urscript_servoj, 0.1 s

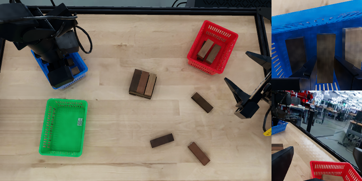R joints 10 9 1 3 52 -9, 100 -256 173, 66 75 -4, 74 -64 22, 80. L joints 37 97 54 -42 1 14, 171 228 25, 3 -8 -100, -92 -40 0, 22. Camera -118 16 708, 29 -3 -96, -1 -100 3
servoj([0.1737, 0.1598, 0.0088, 0.0549, 0.9010, -0.1498]) # right
rq_move(0) # right
servoj([0.6466, 1.6909, 0.9366, -0.7367, 0.0197, 0.2371]) # left
rq_move(186) # left

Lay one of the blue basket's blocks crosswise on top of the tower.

servoj([0.6475, 1.6512, 0.9827, -0.8212, 0.0198, 0.2413]) # left
rq_move(221) # left
